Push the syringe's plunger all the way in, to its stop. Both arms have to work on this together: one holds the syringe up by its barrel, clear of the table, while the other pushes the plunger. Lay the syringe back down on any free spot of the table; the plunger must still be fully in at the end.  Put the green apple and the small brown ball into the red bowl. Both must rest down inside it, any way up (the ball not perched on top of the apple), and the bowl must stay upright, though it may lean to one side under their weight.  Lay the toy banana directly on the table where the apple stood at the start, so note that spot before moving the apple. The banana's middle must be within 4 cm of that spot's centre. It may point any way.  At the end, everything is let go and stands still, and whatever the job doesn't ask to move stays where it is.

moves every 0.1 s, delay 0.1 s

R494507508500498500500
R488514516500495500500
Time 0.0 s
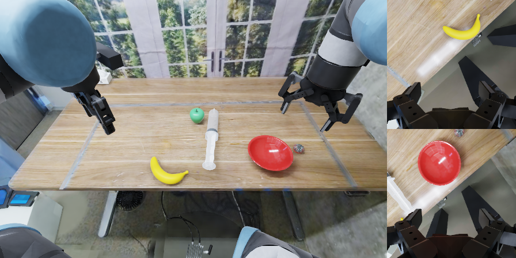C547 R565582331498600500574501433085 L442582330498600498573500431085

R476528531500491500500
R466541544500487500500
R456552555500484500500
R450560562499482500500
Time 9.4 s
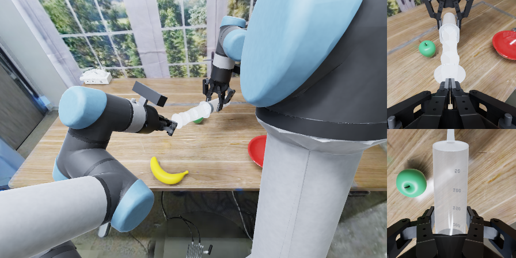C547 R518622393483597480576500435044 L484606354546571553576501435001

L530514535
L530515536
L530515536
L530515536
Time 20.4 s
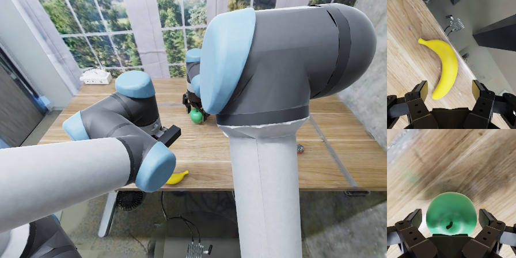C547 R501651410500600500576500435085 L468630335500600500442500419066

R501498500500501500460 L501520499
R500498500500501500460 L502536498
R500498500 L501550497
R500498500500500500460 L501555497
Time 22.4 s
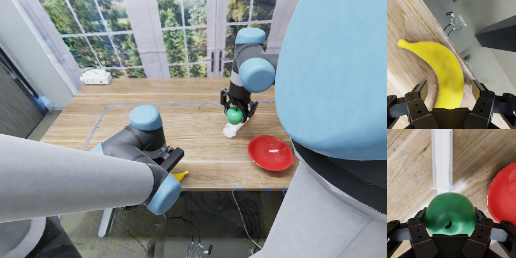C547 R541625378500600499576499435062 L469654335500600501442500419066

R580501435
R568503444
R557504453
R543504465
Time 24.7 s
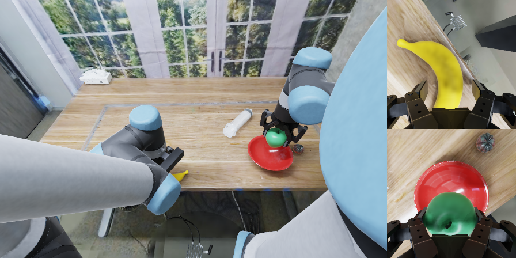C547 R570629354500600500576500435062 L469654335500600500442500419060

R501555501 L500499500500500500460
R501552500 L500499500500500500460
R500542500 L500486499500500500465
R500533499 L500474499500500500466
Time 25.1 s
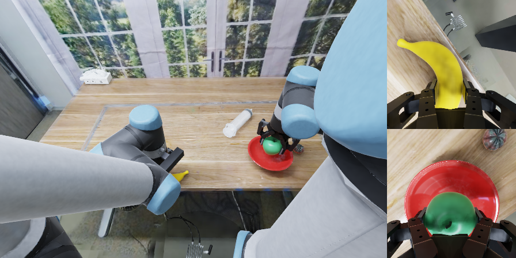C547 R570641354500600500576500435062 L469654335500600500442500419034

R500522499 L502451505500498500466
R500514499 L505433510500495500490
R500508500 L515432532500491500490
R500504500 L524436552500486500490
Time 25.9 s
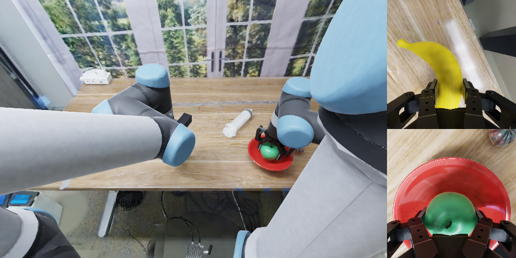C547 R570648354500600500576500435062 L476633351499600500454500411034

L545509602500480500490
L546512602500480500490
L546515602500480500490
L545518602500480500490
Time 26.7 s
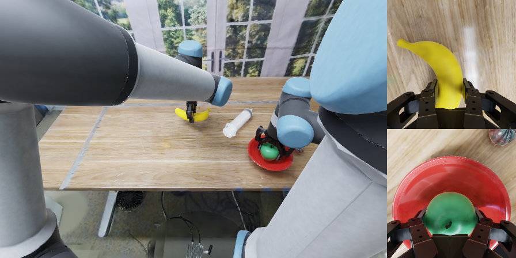C547 R570648354500600499576500435062 L498640397500600500485500401034

L510541524500495500490
L506534513
L503526507
L502520504
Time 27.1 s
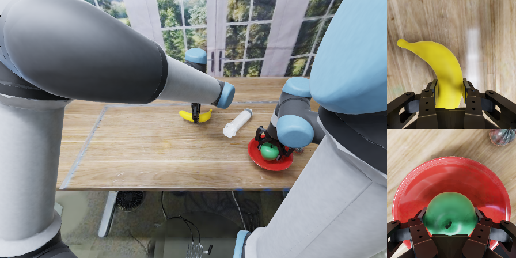C547 R570648354500600499576500435062 L501650404500600500490500400034

L501513502
L501508502
L500505501
L500504500
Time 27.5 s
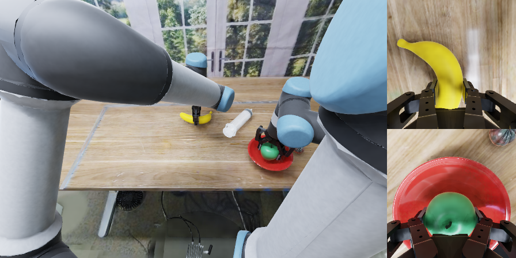C547 R570648354500600499576500435062 L501653405500600500491500400034

L500503500
L500502500
L500502500
L500502500
L500502500
L500502500
L500502500
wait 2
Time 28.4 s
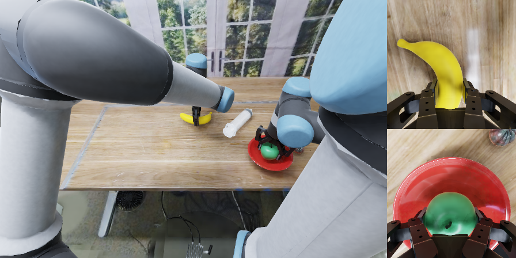C547 R570648354500600500576500435062 L501654405500600500491500400034

hold
hold
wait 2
R500500500500500500521 L500499500500500500520
R500500500500500500521 L500499500500500500520
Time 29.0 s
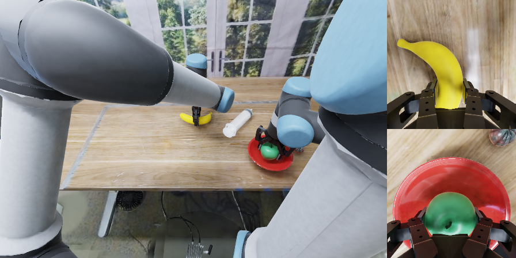C547 R570648354500600500576500435062 L502654405500600500491500400034

R500500500500500500521 L500499500500500500520
R500499500500500500521 L500499500500500500520
R500499500500500500516 L500499500500500500517
hold
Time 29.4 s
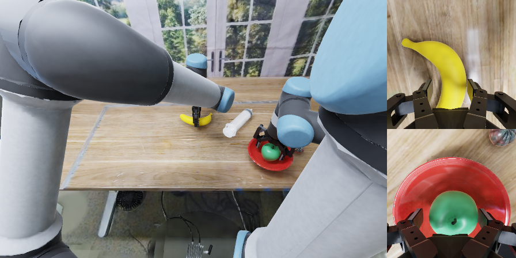C547 R570648354500600500576500435082 L502654405500600500491500400053

R500488500 L500488500
R500476500 L500477500
R511459503 L500457500
R523445507 L500440500
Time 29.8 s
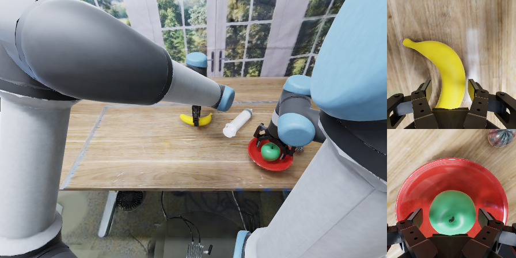C547 R570645354500600500576500435082 L501652405499600500491500400054

R546452515 L496423498
R567463521 L492412496
R578480525 L481415491
R585493527 L471422486
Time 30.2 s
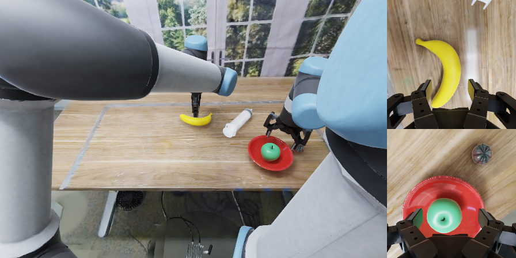C547 R579634357500600500576500435082 L501636405499600500491500400054

R575502524 L467440483
R565506520 L465457482
R550507515 L469473484
R538507511 L473483486
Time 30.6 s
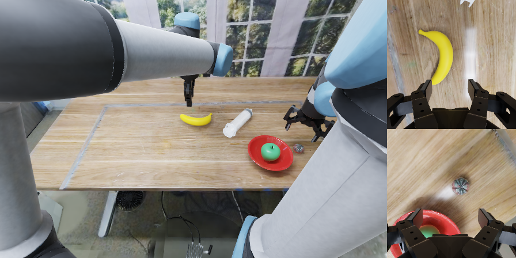C547 R598633363500600500576500435082 L494620402499600500491500400054

R525506507 L481491490
R515504504 L488495493
R508504502 L493497496
R504503501 L496499497
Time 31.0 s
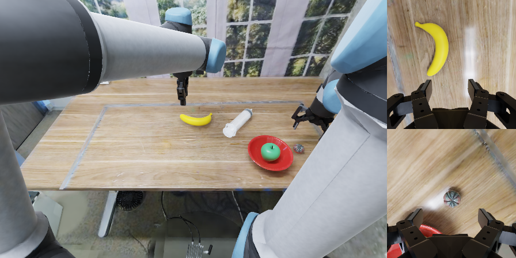C547 R605634365500600500576500435082 L489617399500600500491500400054

R501503501 L498499498
R501502500 L499500498
R500502500
R500502500
R500502500
R500502500
R500502500
R500502500
R500502500
hold
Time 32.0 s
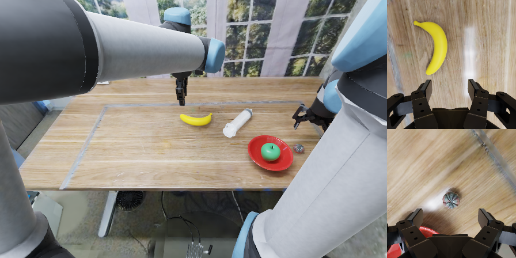C547 R606634365500600500576500435082 L488617399499600500491500400054

hold
hold
hold
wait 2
R500511499500500500482
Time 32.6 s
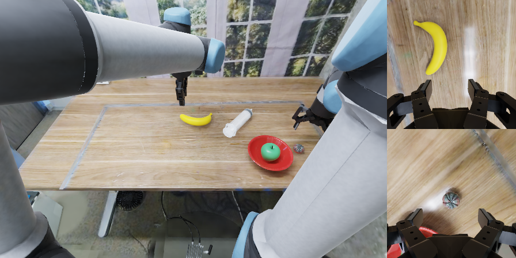C547 R606634365500600499576500435082 L488617399499600500491500400054

R499523497500500500482
R499540496500500500482
R498553496
R498554496500500500495
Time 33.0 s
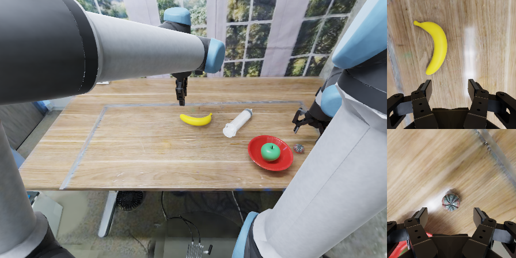C547 R606639365500600500576500435067 L488617399500600500491500400054

R498550497
R498541497
R499532497
R499522497
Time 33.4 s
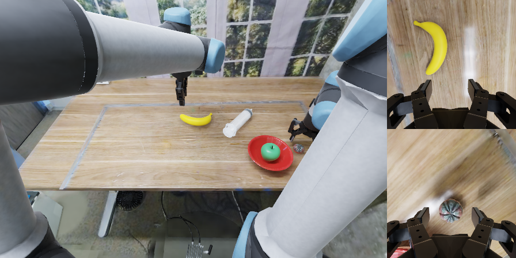C547 R606651365500600500576500435064 L488617399500600500491500400054

R499514497
R499508498
R499504498
R499502498
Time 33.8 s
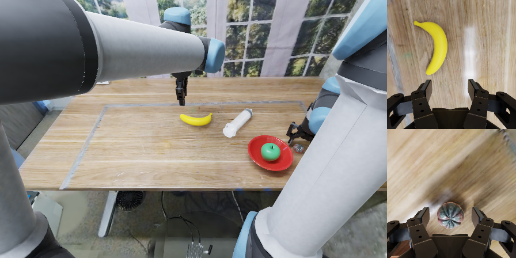C547 R606654365500600500576500435064 L488617399500600500491500400054

R499501498
hold
hold
R499500499500500500460
R499499499500500500460
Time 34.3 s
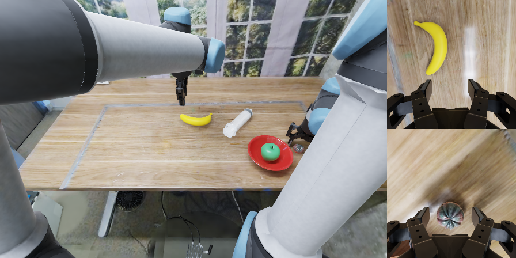C547 R605655365500600500576500435064 L488617399500600500491500400054

R499499499500500500460
hold
R499498500500500500460
R500498500500500500466
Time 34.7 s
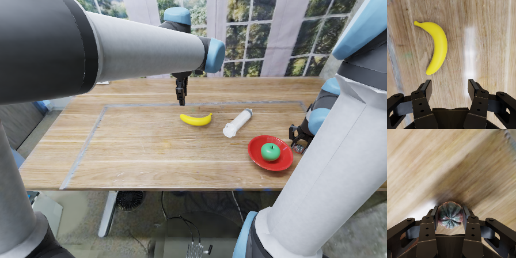C547 R605655364500600500576500435034 L488617399500600500491500400054

R499486500500500500467
R500475500500500500467
R499452500500500500467
R500432501
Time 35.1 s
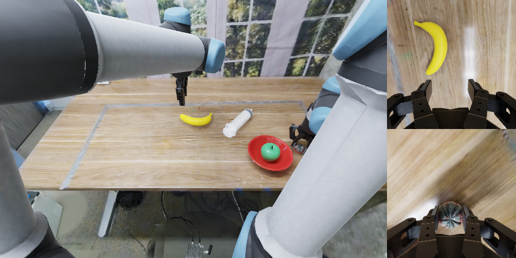C547 R605653364500600500576500435033 L488617399500600500491500400054

R490417496
R481408492
R459419481
R440432472
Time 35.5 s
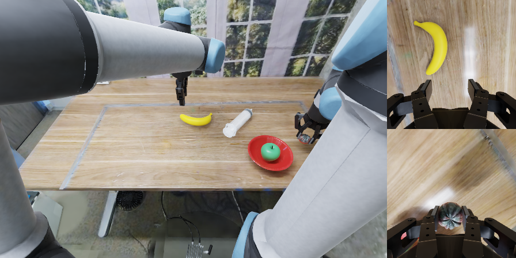C547 R603636363500600499576500435033 L488617399500600500491500400054

R423455464
R413475458
R411495457
R413509457
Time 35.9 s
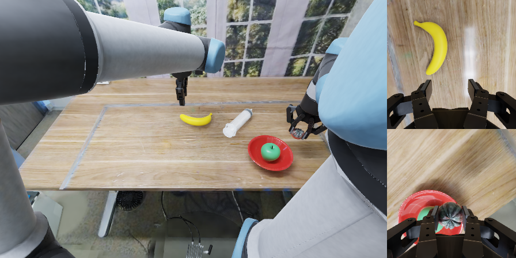C547 R587623356500600500576500435033 L488617399500600500491500400054

R427516464
R440519470
R455516477
R467514483
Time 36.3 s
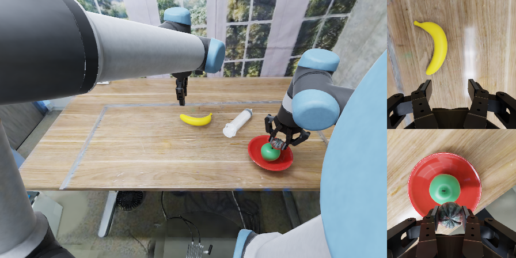C547 R568627347500600500576500435033 L488617399500600500491500400054

R478509489
R487505493
R492502496
R496500498
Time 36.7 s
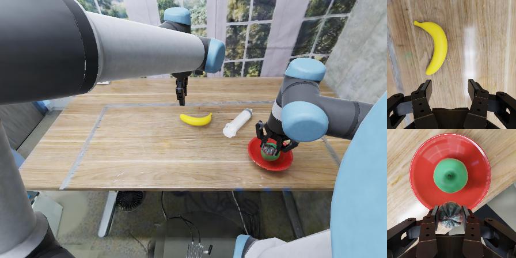C547 R562630344500600500576500435033 L488617399500600500491500400054

R498499499
R498499500
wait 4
R500510500
R501521501
R502534501
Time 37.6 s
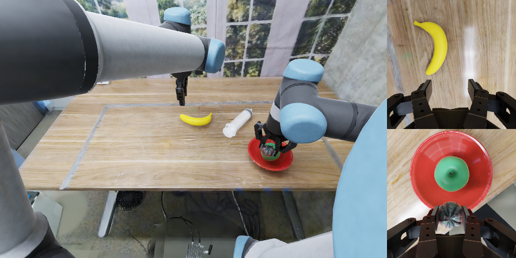C547 R561630344500600500576500435033 L488617399500600500491500400054

R502544501
R503544502
R504540502
R505533504
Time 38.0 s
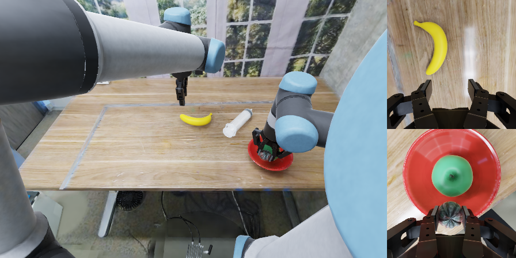C547 R562639345500600500576500435033 L488617399500600500491500400054

R505526504
R506521505
R507518506
R506513505
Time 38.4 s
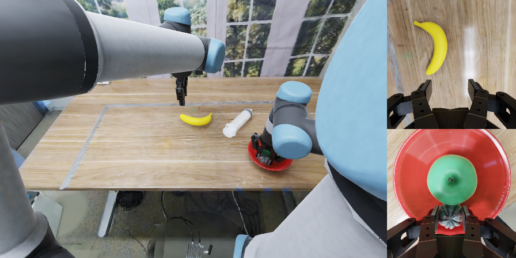C547 R563646346500600500576500435033 L488617399500600500491500400054

R504509503
R503505502
R502503501
R502502501
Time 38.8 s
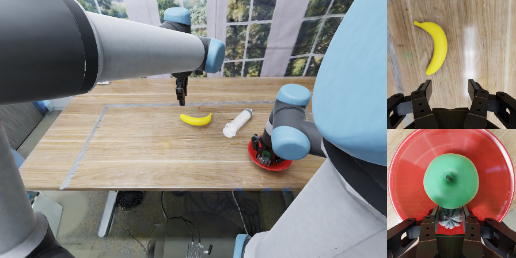C547 R564648347500600500576500435033 L488617399500600500491500400054

hold
hold
R501501500500500500514
R501500500500500500514
R501500500500500500514
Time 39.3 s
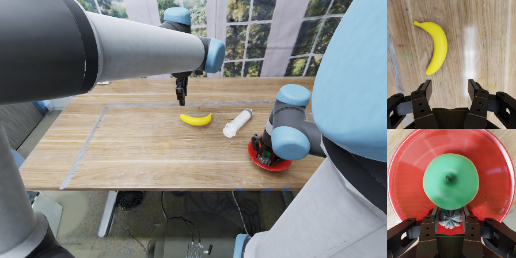C547 R564648347500600500576500435033 L488617399500600500491500400054

R501500500500500500514
R501487500500500500511
R501475500
R503450500
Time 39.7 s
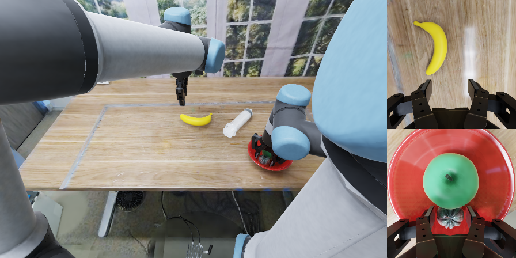C547 R564648347500600500576500435047 L488617399500600500491500400054

R504430500
R516418500
R527413499
R536428498
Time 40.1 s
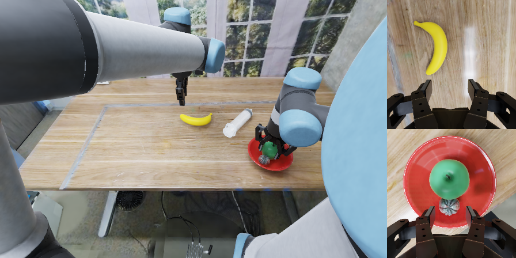C547 R565634347500600500576500435047 L488617399500600500491500400054

R541445497
R538463497
R533476497
R523485498
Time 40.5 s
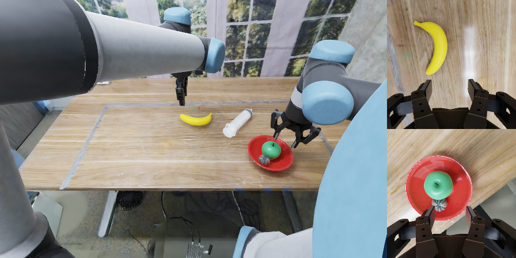C547 R574620346500600500576500435047 L488617399500600500491500400054

R515491499
R508495500
R504496501
R502498501
